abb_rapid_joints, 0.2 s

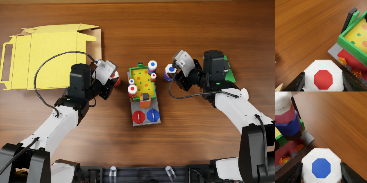R joints 6 91 45 0 -32 -33, 374 -116 108, 52 60 -61, 77 -64 3, 44. L joints -11 83 36 6 19 19, 352 116 111, 63 -48 -61, -63 -78 -3, 44. Camera 28 21 917, 31 0 -95, -1 -100 0
T_ROB_R: MoveAbsJ [5.6,90.9,44.8,0.1,-32.1,-32.6], vmax, fine, tool0;
T_ROB_R: g_MoveTo 44.2;
T_ROB_L: MoveAbsJ [-10.7,82.5,35.6,6.2,19.2,18.5], vmax, fine, tool0;
T_ROB_L: g_MoveTo 44.1;

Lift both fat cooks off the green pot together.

T_ROB_R: MoveAbsJ [5.5,92.1,43.2,0.3,-32.4,-32.4], vmax, fine, tool0;
T_ROB_R: g_MoveTo 33.3;
T_ROB_L: MoveAbsJ [-10.7,83.9,33.8,6.3,19.2,18.6], vmax, fine, tool0;
T_ROB_L: g_MoveTo 33.0;
